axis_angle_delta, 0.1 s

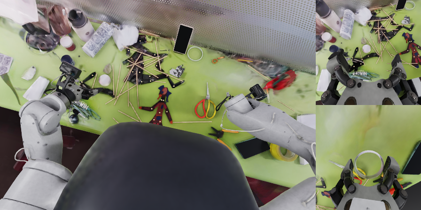R 432 -327 74, 30 -30 -91, -70 -71 0, 92. L 349 353 210, 77 -18 -61, -25 -97 -2, 121. Camera 178 8 960, 18 5 -98, 25 -97 0

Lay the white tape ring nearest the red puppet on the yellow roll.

right position: -1.4 -3.1 0.3; rotation: 0.30 0.02 -0.95 0.5; gripper: 7.1
